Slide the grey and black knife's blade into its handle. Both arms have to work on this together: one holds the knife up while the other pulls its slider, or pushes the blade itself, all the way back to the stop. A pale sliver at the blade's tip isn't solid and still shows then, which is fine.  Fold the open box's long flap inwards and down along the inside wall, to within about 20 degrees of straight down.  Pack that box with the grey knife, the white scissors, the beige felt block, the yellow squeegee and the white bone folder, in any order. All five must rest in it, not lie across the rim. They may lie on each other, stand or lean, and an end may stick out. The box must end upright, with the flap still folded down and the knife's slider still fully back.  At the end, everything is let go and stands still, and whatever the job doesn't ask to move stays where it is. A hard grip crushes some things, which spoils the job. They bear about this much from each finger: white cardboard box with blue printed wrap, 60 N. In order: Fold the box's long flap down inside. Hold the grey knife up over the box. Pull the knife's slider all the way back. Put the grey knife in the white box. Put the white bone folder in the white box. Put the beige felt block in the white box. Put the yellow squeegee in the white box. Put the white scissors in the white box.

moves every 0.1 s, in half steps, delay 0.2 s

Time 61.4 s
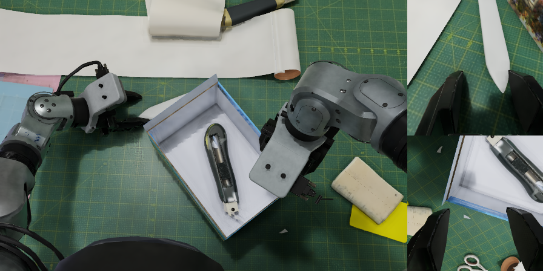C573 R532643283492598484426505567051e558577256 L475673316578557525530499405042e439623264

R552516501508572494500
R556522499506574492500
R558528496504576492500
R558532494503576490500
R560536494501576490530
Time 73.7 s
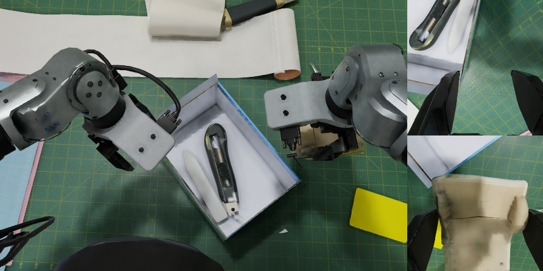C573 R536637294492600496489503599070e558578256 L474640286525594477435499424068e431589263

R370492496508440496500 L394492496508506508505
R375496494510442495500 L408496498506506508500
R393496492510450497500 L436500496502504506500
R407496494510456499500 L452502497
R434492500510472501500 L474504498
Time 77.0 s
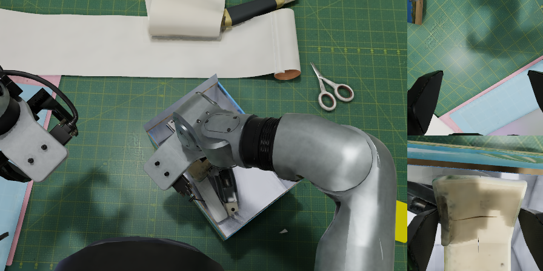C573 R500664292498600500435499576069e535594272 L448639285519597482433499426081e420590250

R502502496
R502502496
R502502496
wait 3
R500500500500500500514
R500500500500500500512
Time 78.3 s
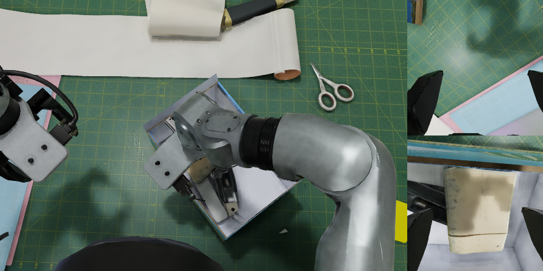C573 R500664292499600499435499576080e535593272 L448639285519597482433499426081e420590250

R500460500
R498430498
R498416494
R501420490498502500500
R507434488
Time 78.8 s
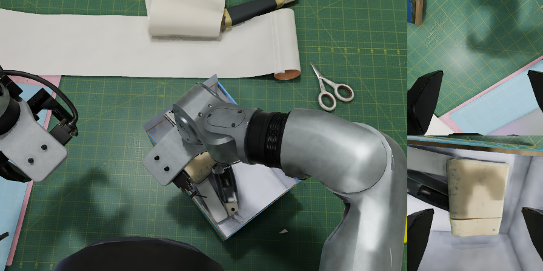C573 R500654292499600501435499576080e537588271 L448639285519597482433499426081e420590250

R523454483498510502500
R537466482498516502500
R549482477498520500500
R553492475498520500500e549498481
R574498469498528500500e566502470
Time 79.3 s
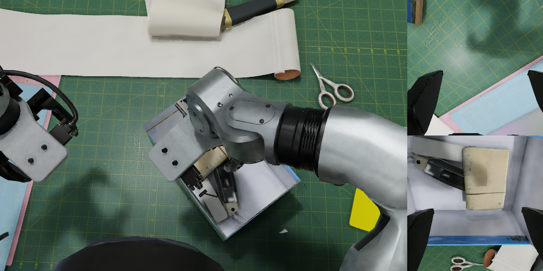C573 R507643290499600500442499581080e545581266 L448639285519597482433499426081e420590250

R592500466500536500500
R610500461502542498500
R619508455498544498500
R625526448496546498500
R623536450496546498500
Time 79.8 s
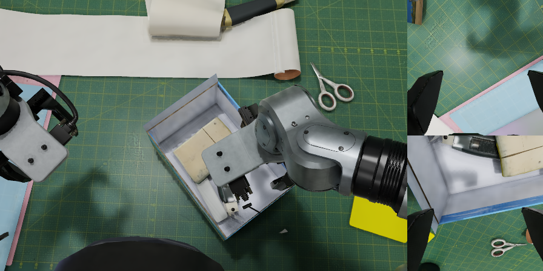C573 R529642283499600502468498595080e560580255 L448639285519597482433499426081e420590250

R619552455496542498500
R616560457496540498500
R614566459498540498500
R614566463500540498500
R600560468498534500500
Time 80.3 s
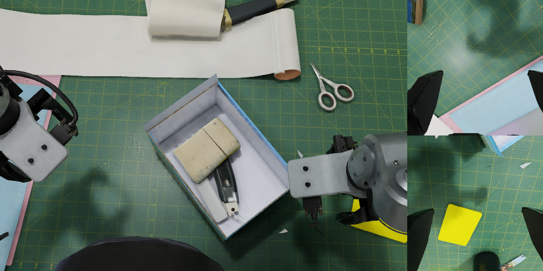C573 R556652273500600500504500600080e571583239 L448639285519597482433499426081e420590250

R587552473498530500500
R567542478500524500500
R553536479500520500500
R537538484498516500500
R529544486498512500500
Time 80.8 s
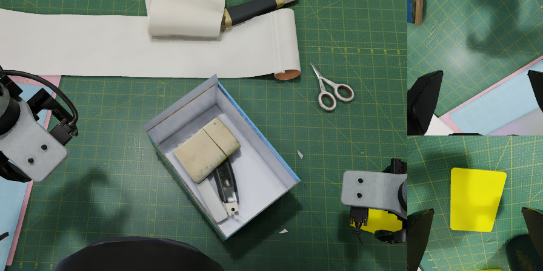C573 R573662268501600500525500597080e573585234 L448639285519597482433499426081e420590250

R515544489498508502500
R511540489e503524512
R506526492e504518504
R502510504
R499496516
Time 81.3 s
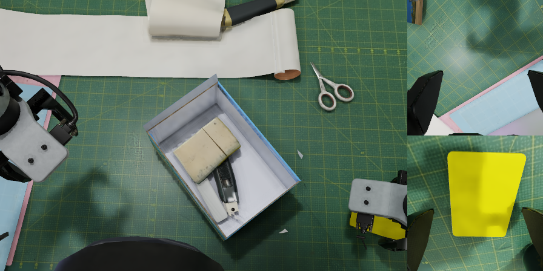C573 R577671264499600497530503595080e573588236 L448639285519597482433499426081e420590250

R504500502
R506502496
R504504496
R506504496
R504502496
R502502496
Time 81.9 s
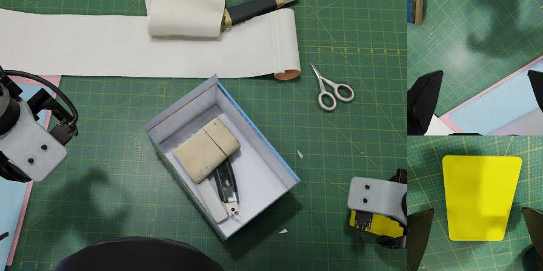C573 R576671267499600500530501596080e574589236 L448639285519597482433499426081e420590250

hold
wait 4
R498506500
R500510500
R500510502
R502508504
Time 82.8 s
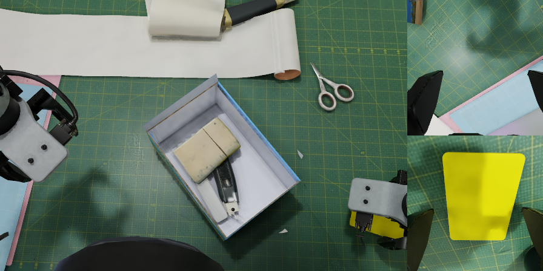C573 R576672266500600499529501596080e574589237 L448639285519597482433499426081e420590250

R500508502
R500508502
R500508502
R500510502
R500510502
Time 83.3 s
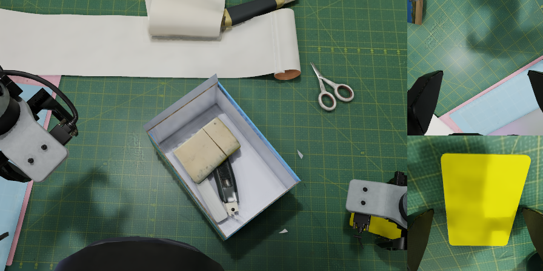C573 R577674266500600499529501596080e573590238 L448639285519597482433499426081e420590250

R500510500
R500500500500500500500
R500500500
R500498498
R500498500
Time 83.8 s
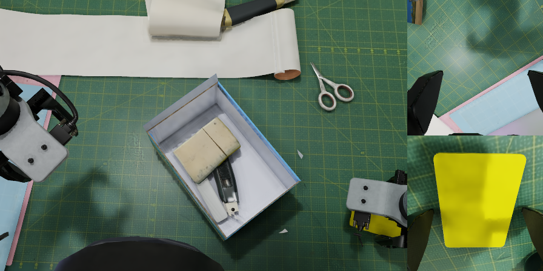C573 R577674267500600500530500595080e573591238 L448639285519597482433499426081e420590250

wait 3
R498502502
R498504502
R498504502500500500475
R500504500500500500475
R500504498500500500485
R500504498500500500490
R500504498500500500490
R500504498500500500490
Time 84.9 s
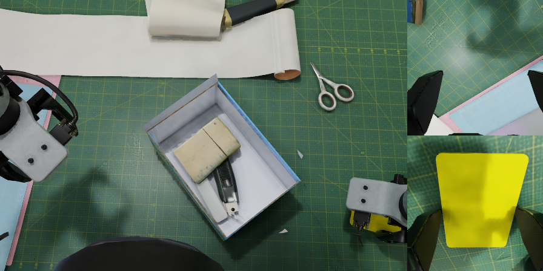C573 R577674267500600500530500595066e573590237 L448639285519597482433499426081e420590250

R498484498
R498466498
R490450503500496502490
R483444509500492502490
R465436522502482504490
R452428529502474506490
R434416536502464508490
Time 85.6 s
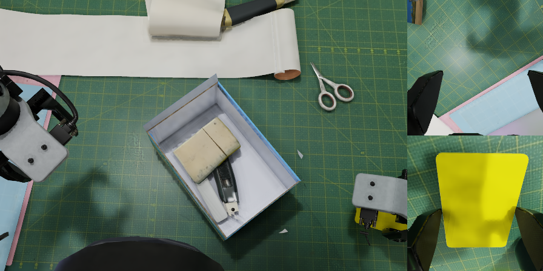C573 R575664268499600501527499596066e573586234 L448639285519597482433499426081e420590250

R420406541502458508490
R410410542502454508490
R406420538500452506490
R402438530498452504490
R397450526498452504490
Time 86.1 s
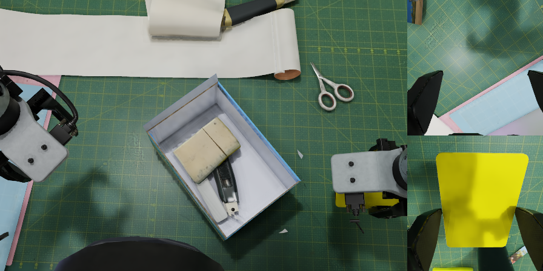C573 R558646276492600501497499600066e572583235 L448639285519597482433499426081e420590250

R387468521498448502490
R377478519498446502490
R371492516500446500490e457516589
R372498512500448500490e447520587
R391500515506456502490
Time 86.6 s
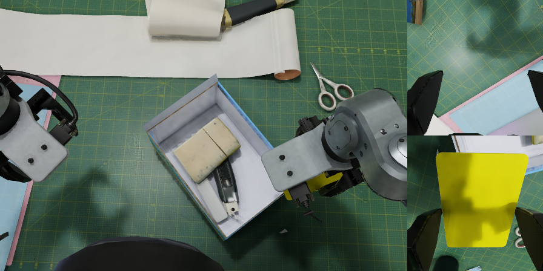C573 R533640280493599493457503590066e566583249 L448639285519597482433499426081e420590250

R409498516508464502490
R439498516508478502490
R453496515506482502490
R475492514506492502490
R485492511506496502490
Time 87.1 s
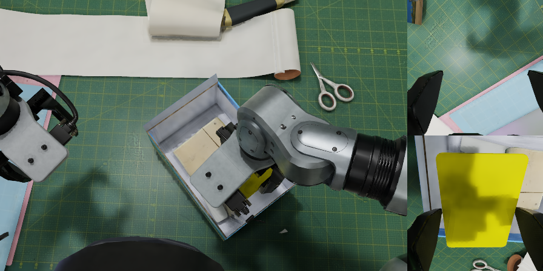C573 R515643281496599491435504576066e557587262 L448639285519597482433499426081e420590250

R492492508
R492492506
R492492506
R492492506
R494494504
R496494504
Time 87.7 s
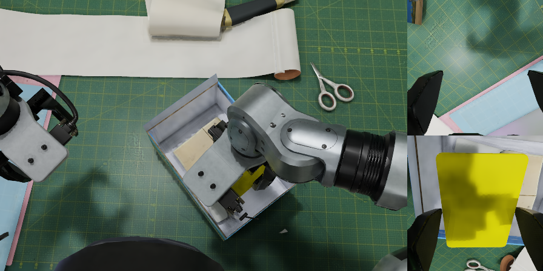C573 R514642282496600492434503575066e555587263 L448639285519597482433499426081e420590250

R498496502
hold
hold
hold
R500522500
